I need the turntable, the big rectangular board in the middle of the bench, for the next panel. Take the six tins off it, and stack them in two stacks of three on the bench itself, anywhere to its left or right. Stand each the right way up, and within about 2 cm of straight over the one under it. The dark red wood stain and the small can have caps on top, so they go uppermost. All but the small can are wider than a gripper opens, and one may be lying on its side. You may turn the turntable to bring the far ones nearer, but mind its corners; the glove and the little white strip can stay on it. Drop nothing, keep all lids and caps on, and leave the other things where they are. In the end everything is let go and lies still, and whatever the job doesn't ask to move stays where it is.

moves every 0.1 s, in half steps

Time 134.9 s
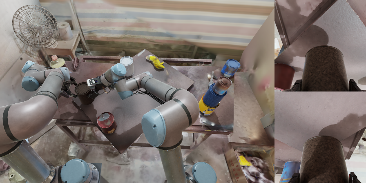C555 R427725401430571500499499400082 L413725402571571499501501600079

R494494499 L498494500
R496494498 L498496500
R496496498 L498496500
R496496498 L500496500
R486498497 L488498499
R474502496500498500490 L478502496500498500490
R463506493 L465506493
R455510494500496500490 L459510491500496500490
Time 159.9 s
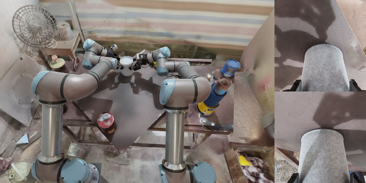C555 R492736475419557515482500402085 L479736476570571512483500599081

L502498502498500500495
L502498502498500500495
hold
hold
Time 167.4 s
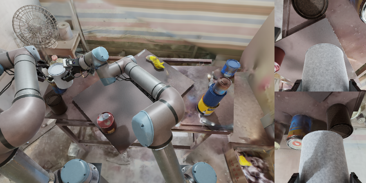C555 R397690408418558505493499400084 L383690407568571519472501596080

R466520477 L474516476500496498490
R464522475500494500490 L472518474
R464522473 L470520474500496498490
R464524473 L470522474
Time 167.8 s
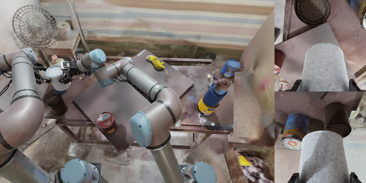C555 R393693405418558504494499400084 L380692404567571520470501596079

R464526473500494500490 L470524474500496500490
R464526473 L470524474
R470522478 L476518478
R470522478 L476518478500496500490
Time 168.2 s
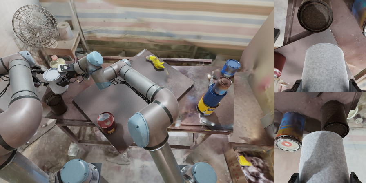C555 R389696403418558502496498400084 L376695401567571521469501595079

R468522477502496500490 L474518478
R466522477 L472520476
R464524475 L472522476
R464524473 L470524474
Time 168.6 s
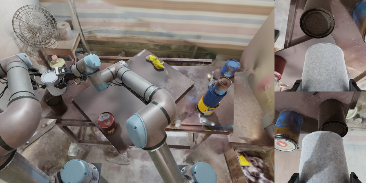C555 R386698401418558502497499400083 L373697399566571522468501595079

R464524473500496500490 L470524474
R466524475 L472522476500498498490
R468522477 L474520476
R470520478 L476518478
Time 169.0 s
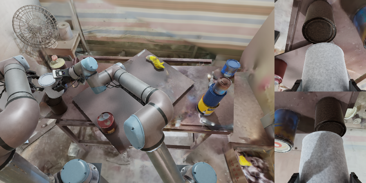C555 R382701398418558501498499400083 L368701396566571522467501594079

R476514482 L483514483
R479514484 L485512485
R481512486 L487512487
R481512486 L487512487
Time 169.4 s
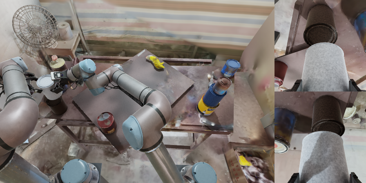C555 R379703396418558500499498400083 L366703394567571522467501594079

R481512486 L487512487
R481510486 L489510487
R483510485 L489510489
R485508487 L491508489
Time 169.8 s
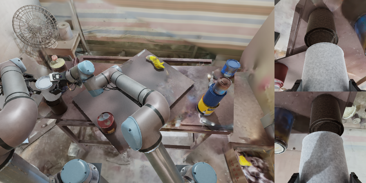C555 R378704395418558500499498400083 L364704393566571523467501594079

R485508489 L491508491
R487506489 L493506491
R487506489 L493506493
R489504491 L495504492
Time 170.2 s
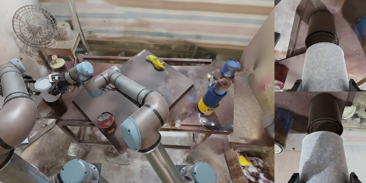C555 R376706394418558500499498400083 L363705392567571522467501594079

R489504491 L495504492
R489504493 L496504494
R489504493 L496504494
R491504493 L497502494
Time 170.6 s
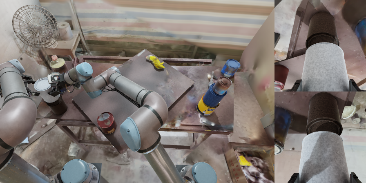C555 R375706393418558500499498400083 L362706391567571523467501594079

R491502493 L497502494
R491502493 L497502494
R491502493 L497502494
R491502493 L497502494
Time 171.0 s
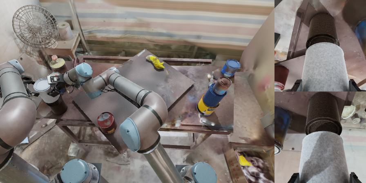C555 R375707392418558500499498400083 L361706391567571523467501594079

R491502493 L497502494
R491502493 L497502494
R491502493 L497502494
R492502495 L500502496
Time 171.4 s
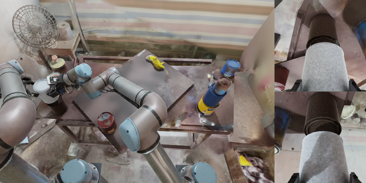C555 R374707392418558500499498400083 L361707390567571523467501594079

R494500497
R496500496
R496498498
R496498498
R496498498
R498498498
R498498496 L504498500
R498504496 L504504500
R500510496502498498490 L504510500500500496490
R500514498 L504516500
R500518498 L504518500
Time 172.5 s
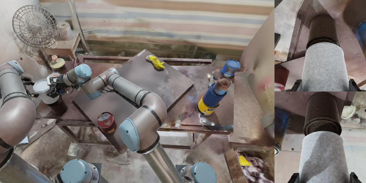C555 R374708392419558500499499400083 L360708390567571523467501594079

R500518496502498496490 L504518500500500496490
R500518496 L504518500
R500516496 L504516500500500496490
R500514496 L504516500
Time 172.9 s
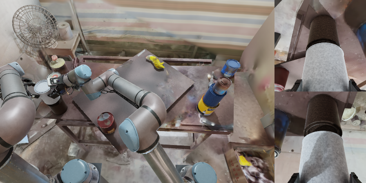C555 R374710392419559500499499400083 L361710390568570522467502594079

R500514496500500496490 L504514500502500496490
R500512496 L504512500
R500510496 L504510500
R500510496 L504510500
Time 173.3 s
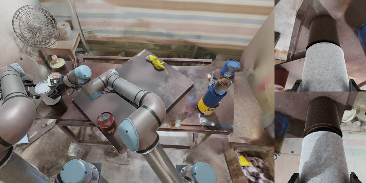C555 R374712392420560500499499400083 L361712390568569523467502594079

R500508496 L502508500500500496490
R500508496 L502508500
R500506496 L502508500
R498506496 L502506500
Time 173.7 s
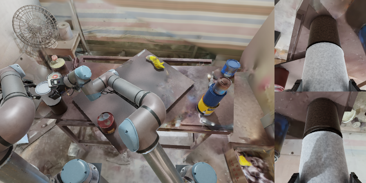C555 R374713392420560500499499400083 L361713390569569523467503594079

R498506496500498498490 L502506500
R498508496 L502506500
R500508496 L502508500
R500508498 L502506500502500498490
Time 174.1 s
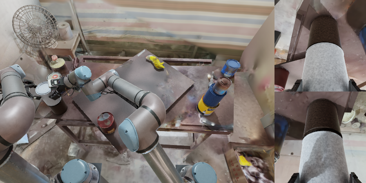C555 R374714392421561500499498400083 L361714390569568522467503594079

R500506498502500498490 L502506500
R500506498 L502506500
R500504498
R498502496
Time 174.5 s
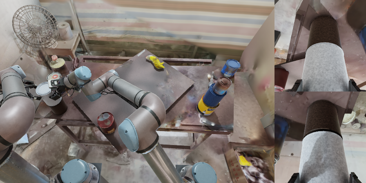C555 R374715392421561500499499400083 L361715390570568523467502594079

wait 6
R498500498
R500502498 L502502500
hold
hold
hold
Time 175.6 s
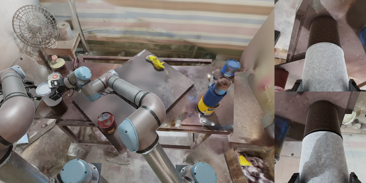C555 R374715392421561501499499400083 L361715390570568523467502594079

hold
hold
R510500497500498500514 L490498497500500498514
R522496496500498500505 L479496494500500498509
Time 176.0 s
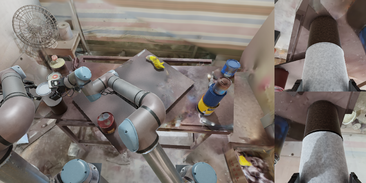C555 R375715392421561501499499400082 L361715390570568523467502594078

R522496496500498500505 L477496492500500498509
R538452495500500500506 L463450487500500500510
R552406494500500500508 L454406484500500500510
R556404495 L464404483
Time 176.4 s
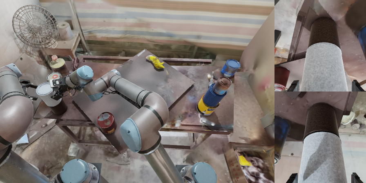C555 R378711391421561500499499400088 L357711389570567523467503594087

R555416491500502498500 L480416482
R551438488 L496438482500502502500
R547456486 L509452483
R545464486500502498500 L515460485500504502500
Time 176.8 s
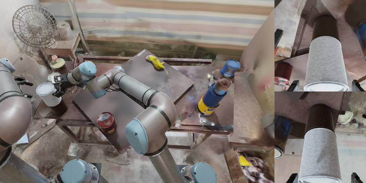C555 R384703389421562500498499400087 L356703387570567522467503594087

R545470486 L517466485
R545472486500504498500 L519468486500504502500
R541474488 L519470486
R543480486 L523476488502504504500
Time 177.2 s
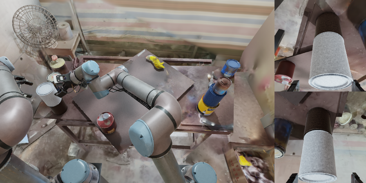C555 R390700388422562501497498400087 L358700385570568521468503595087

R543484486502504498500 L531482485502504504500
R545490484502504498500 L537490485500506504500
R547492482502506498500 L539492485500506504500
R547494482 L541494484500506504500
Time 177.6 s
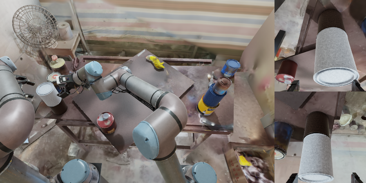C555 R395699386422563503495499400087 L362698383570569520470503595087

R549496482 L543496484
R549496482500506498500 L543496484
R549496482 L543496484500504502500
R539496485 L535496489
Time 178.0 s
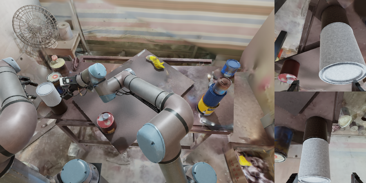C555 R400699383423563504493499400087 L367698382570569519472503596087

R539496485 L535496489500504502500
R539496485500504498500 L535496487500504502500
R543498484 L537496487502506504500
R545498484500506498500 L539498485502506504500
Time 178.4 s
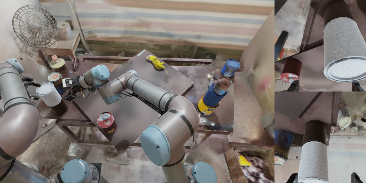C555 R405699381423564505492498400087 L371698380570570517474502596087

R547498482500506498500 L541498484502506504500
R547498482500506498500 L543498484500506504500
R547496482 L543498484
R547496482502506498500 L543496486
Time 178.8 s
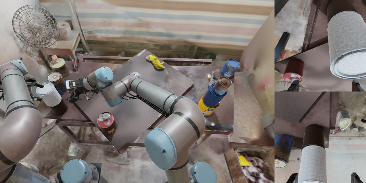C555 R410699379424564507490498401087 L376698379569571516476502597087

R539496485 L535496489
R539498485 L535498489500504502500
R539500485500504498500 L535500487
R543502484 L539502487500506502500
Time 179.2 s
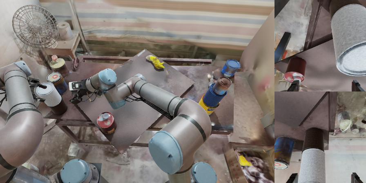C555 R415699377424565508488499401087 L381698377569571515477502597087

R545502482500504498500 L541502484500506504500
R547504482 L541502484502506504500
R547504482500506498500 L543502484502504504500
R547504482 L543504484502504504500
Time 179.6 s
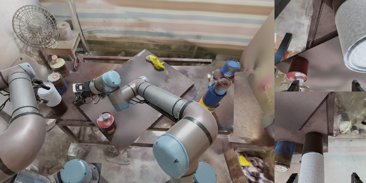C555 R420699375425565509486498401087 L386699375568572513479501598087

R547504482502506498500 L543504486
R539502485 L533502489
R539504485 L533504489500504502500
R539506485500504498500 L533506489
